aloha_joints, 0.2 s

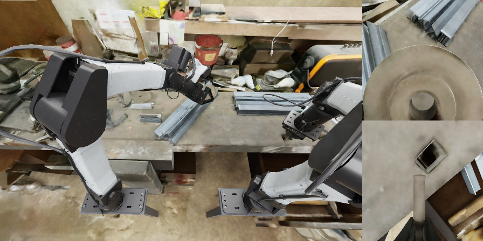R joints -38 84 55 -50 1 4, 219 -408 81, 14 -14 -98, -68 -73 0, 10. L joints -30 105 75 -17 28 6, 374 -83 138, 27 -71 -65, -79 -55 28, 93. Camera -62 3 561, 58 1 -81, 1 -100 0
[-0.530, 1.833, 1.301, -0.293, 0.494, 0.107, 0.95, -0.668, 1.459, 0.964, -0.879, 0.016, 0.076, 0.10]

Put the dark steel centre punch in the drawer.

[-0.614, 1.944, 1.306, -0.107, 0.821, 0.229, 0.69, -0.962, 1.482, 1.011, -0.826, -0.126, -0.435, 0.00]
